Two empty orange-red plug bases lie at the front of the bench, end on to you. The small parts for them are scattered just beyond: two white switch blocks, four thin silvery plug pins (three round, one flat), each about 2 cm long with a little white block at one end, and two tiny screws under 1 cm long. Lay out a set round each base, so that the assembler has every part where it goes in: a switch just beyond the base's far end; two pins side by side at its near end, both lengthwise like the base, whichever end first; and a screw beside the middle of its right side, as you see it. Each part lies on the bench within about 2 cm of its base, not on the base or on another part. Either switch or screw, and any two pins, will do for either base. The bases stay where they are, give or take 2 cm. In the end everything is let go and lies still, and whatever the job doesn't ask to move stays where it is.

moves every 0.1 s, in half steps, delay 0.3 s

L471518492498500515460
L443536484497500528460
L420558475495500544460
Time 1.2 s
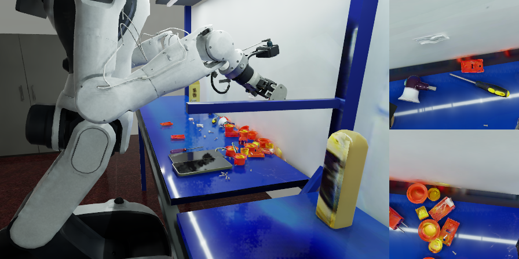C517 R559532445576559529538497407121e444526399 L525527567581557511513501401120e398512573

L408576471492498555460
L419586473492498558460
L431588478492500558469e541480538
L445598485492498558484e562468553
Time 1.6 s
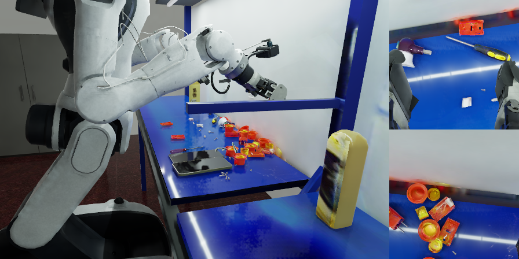C517 R559532445576559529538497407121e444526399 L512537564564576510514501401071e398510575

L456604495494498558494
L474594500495500551500
L488578508498500542500e583462533
L497552507498498527500
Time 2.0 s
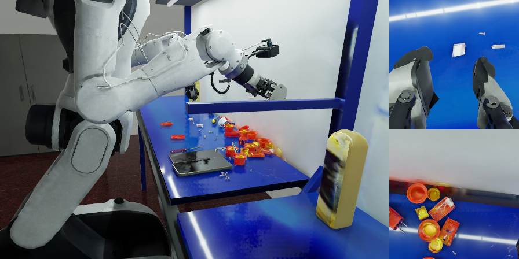C517 R559532445576559529538497407121e444526399 L499553559533594505514500401034e405507581

L501534509501498516500
L501516502500500507500
L500506500e510492505
Le506492506
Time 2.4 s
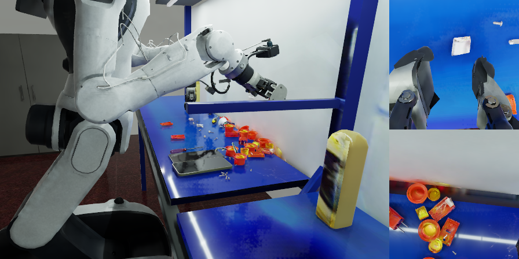C517 R559532445576559529538497407121e444526399 L495570559502600501515500401033e420500587

L502500503
hold
hold
hold
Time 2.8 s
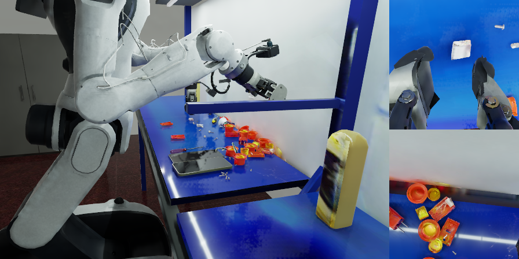C517 R559532445576559529538497407121e444526399 L495572559500600501515501401033e423500588

hold
L500512493500502500500
L499524487500506500500
L497528488498506501500
L496526490e514484510
L498520497e516476518
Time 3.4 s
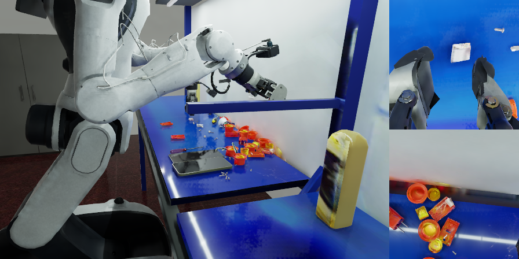C517 R559532445576559529538497407121e444526399 L495572559501600501515501401033e423500587

L498514508
L499506506
hold
hold
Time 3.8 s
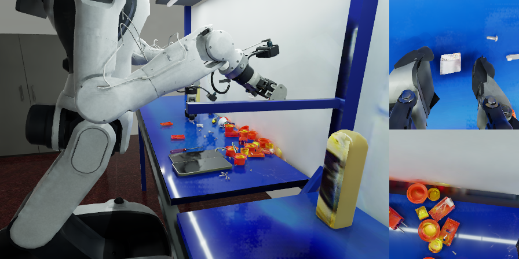C517 R559532445576559529538497407121e444526399 L495578556500600500512500401033e425498588

hold
L498500501500502500466
L498500501500502500466
L500500500500500500478
L500500500500500500483
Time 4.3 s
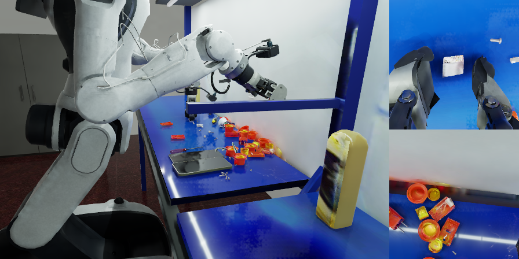C517 R559532445576559529538497407121e444526399 L495578556500600500512500401033e425498588

L500500500500500500483
L500500500500500500483
L500482500
L500466500
L504472500
L504488500e506484510
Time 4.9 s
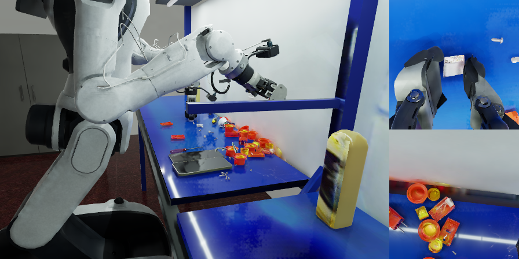C517 R559532445576559529538497407121e444526399 L494578557500600500512500401017e425498589

Le505488508
L500498504
hold
hold
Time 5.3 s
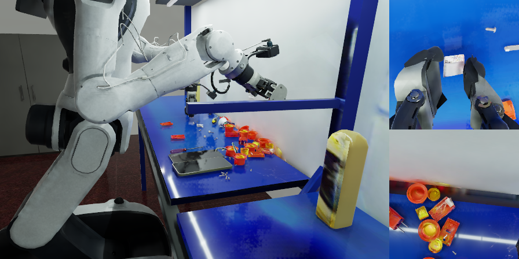C517 R559532445576559529538497407121e444526399 L495574556500600500512500401017e426496590

hold
L495496492500516500490
L485494484500530500490
L477494475502546499490
L469496470502554499490e507470519
L467498467500558500490e513466520
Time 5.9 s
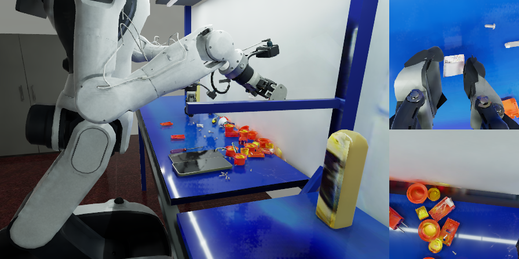C517 R559532445576559529538497407121e444526399 L494574556500600500505500400017e426494591

L469498470501560502490
L471498469500560500490
L468498468500558500490
L468500468500558500490
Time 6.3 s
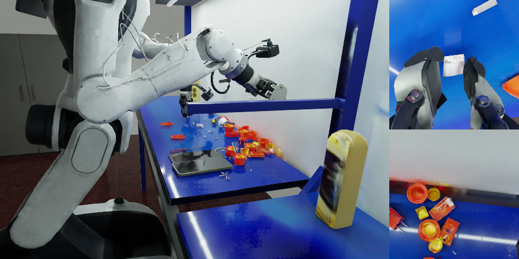C517 R559532445576559529538497407121e444526399 L488573550500600500467500406017e427490594

L467500467500558500490e516480506
L473500472500548500490e519480507
L478502481502540499490
L486504485502528499490
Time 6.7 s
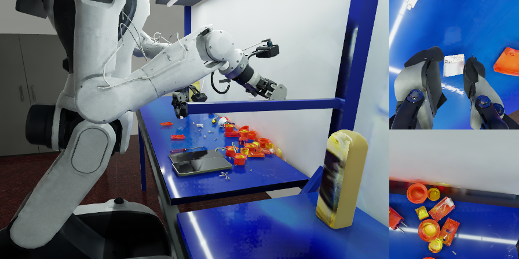C517 R559532445576559529538497407121e444526399 L482573543500600500431500427017e427488595

L488504489500518500490
L497502492500510500490
Le510492501
Le510492501
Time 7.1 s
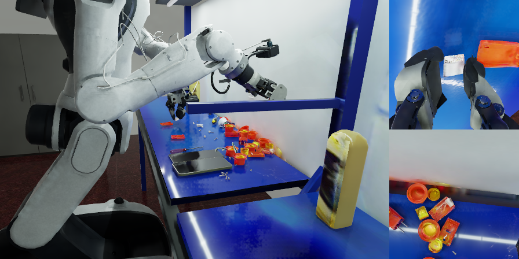C517 R559532445576559529538497407121e444526399 L478574539501600500415501447017e429486596

hold
hold
hold
L497512499
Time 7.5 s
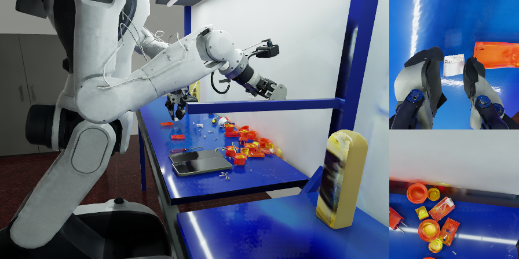C517 R559532445576559529538497407121e444526399 L478574538501600500414501450017e431485596

L493522497
L492524498
L494518499
L499510498e509496499
L499504498e510494501
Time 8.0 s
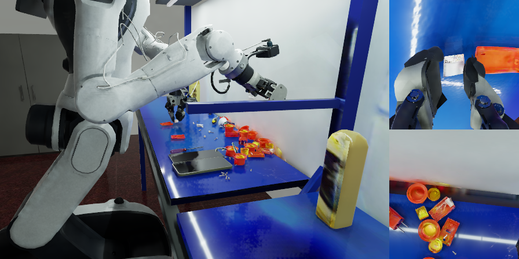C517 R559532445576559529538497407121e444526399 L478576538501600500414501449017e431486595

hold
hold
hold
hold
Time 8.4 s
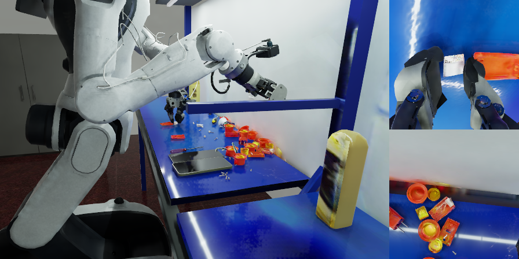C517 R559532445576559529538497407121e444526399 L477578538501600500414501449017e432486595

L500500500500500500514
L500498500500500500505
L500480500
L500462500
L528470511499514498500
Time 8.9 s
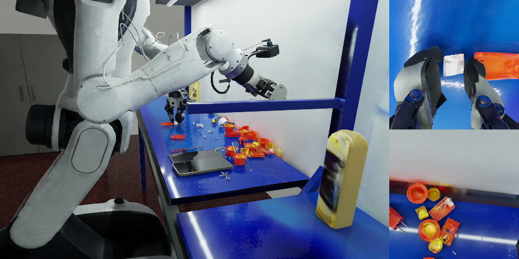C517 R559532445576559529538497407121e444526399 L477578538501600500414501449021e432485595

L553488520499528498500e532476501
L585498536502542499500e548476493
L601498542502552499500
L595496541502544499500
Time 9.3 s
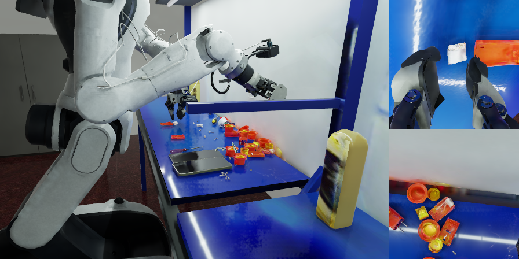C517 R559532445576559529538497407121e444526399 L480573539500600499410500456022e433483596

L578498536502534499500
L552500522502524499500
L533500515502516499500
L514500507500508500500
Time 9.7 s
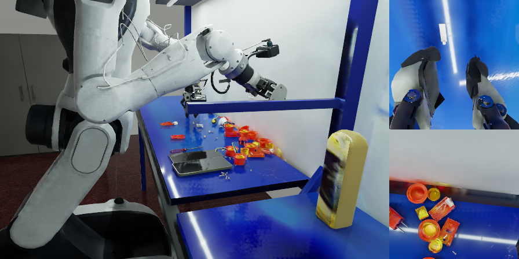C517 R559532445576559529538497407121e444526399 L497573546500600499401500487022e442480594

L505500504
hold
hold
hold
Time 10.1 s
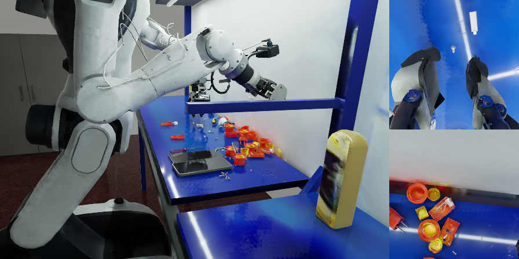C517 R559532445576559529538497407121e444526399 L503573548500600500400500496022e445479593

L500506496500496500494
L497514492500494500494
L495524492500494500500
L497532495
L496528498
L496520498
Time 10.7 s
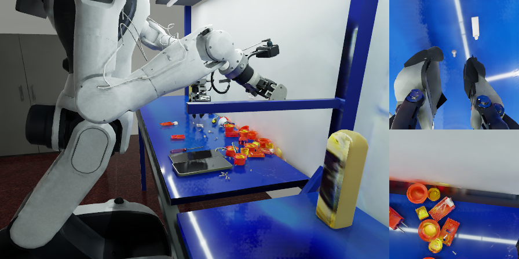C517 R559532445576559529538497407121e444526399 L503575547501600500400501493017e445480592

L497510499e509492499
L497504499e507490500
L497502502
L496502500
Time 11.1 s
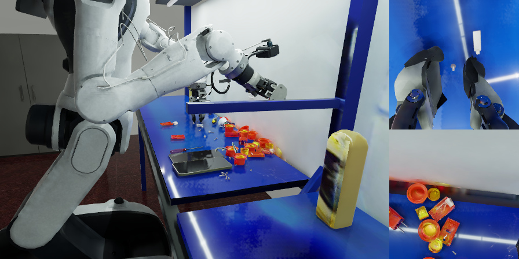C517 R559532445576559529538497407121e444526399 L503579547501600500400501493017e446482591

L497502499
L497502499
L497502499
L497502499
L497502499
L497502499
hold
L497502499500498500494
L498502501500498500494
L496502500500500500491
L496502500500500500493
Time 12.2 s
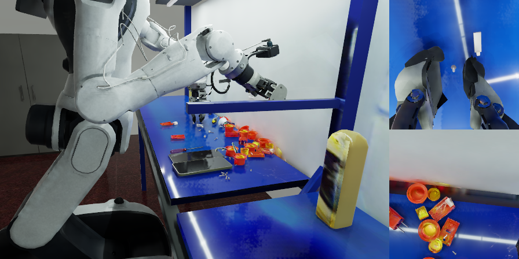C517 R559532445576559529538497407121e444526399 L503579547501600500400501493016e447481591

L498502501500500500494
hold
hold
hold
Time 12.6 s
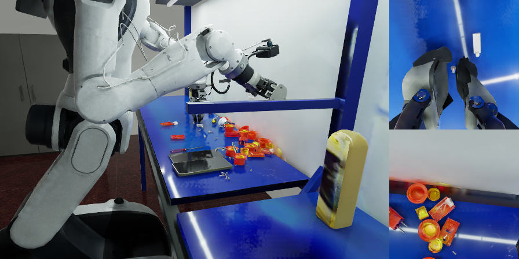C517 R559532445576559529538497407121e444526399 L503579547501600500400501492003e447481591

hold
L498478501500500500504
L498456501
L506464501
L507484500
L503496501
L503496501
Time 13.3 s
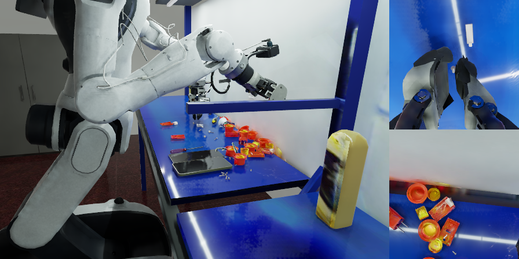C517 R559532445576559529538497407121e444526399 L502575547500600500400500491003e446479592

L503496501
L503496501
L503496501
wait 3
L488498493501486502500
L478496483503472501500
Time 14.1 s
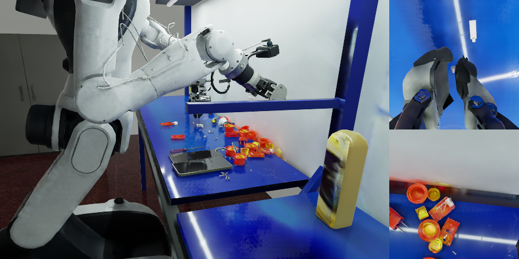C517 R559532445576559529538497407121e444526399 L502574547501600500400501492003e446479592

L463496472504458502500
L454496465502450503500
L450500463502448503500
L450502463502446503500
L449502461500446504500
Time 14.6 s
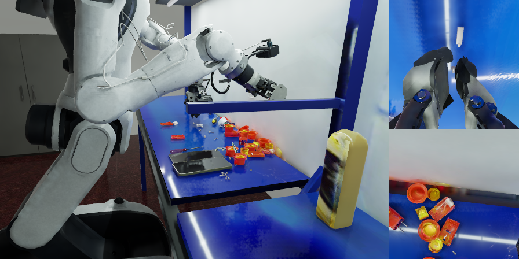C517 R559532445576559529538497407121e444526399 L498573544500600502405501468003e445480592

L451502460500446504500e501506497
L449502461500446504500e503502498
L451502465502448506500
L452502462499448506500
